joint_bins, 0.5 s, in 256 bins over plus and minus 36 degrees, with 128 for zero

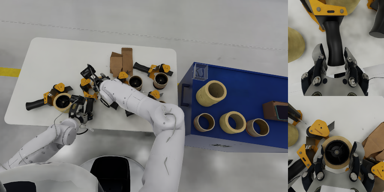R joints -11 -68 -12 -68 -16 9 19, 548 -17 78, 52 44 -73, 71 -70 8, 81. L joints 72 -72 -41 -99 65 35 -41, 384 32 39, 61 -23 -76, -23 -97 12, 54. Camera 154 -205 934, 34 -8 -94, -3 -100 8

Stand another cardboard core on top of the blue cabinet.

140 147 133 99 135 136 141 52 128 128 128 128 128 128 128 28
